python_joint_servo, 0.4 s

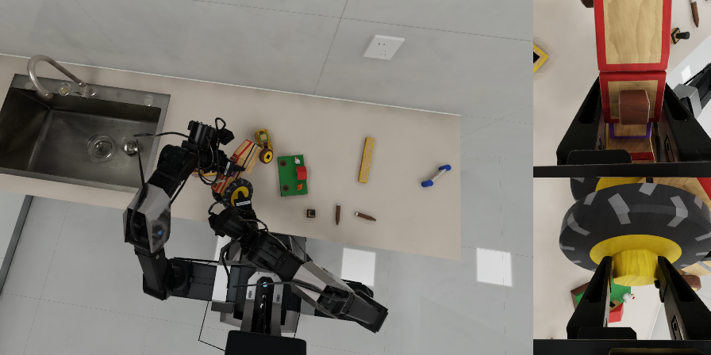R joints 64 136 -114 32 -25 -51, 302 114 187, 63 31 -71, 71 15 69, 34. L joints -14 126 -107 51 -36 2, 400 140 196, 10 -65 -76, -40 -72 56, 31. Camera 239 20 950, 18 3 -98, 13 -99 -1
right.servo_j([1.114, 2.366, -1.989, 0.563, -0.430, -0.889])
right.gripper.move(0.034)
left.servo_j([-0.244, 2.195, -1.864, 0.890, -0.634, 0.027])
left.gripper.move(0.031)

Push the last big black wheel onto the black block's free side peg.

right.servo_j([1.114, 2.365, -1.980, 0.550, -0.439, -0.884])
right.gripper.move(0.000)
left.servo_j([-0.247, 2.195, -1.867, 0.895, -0.613, 0.021])
left.gripper.move(0.000)
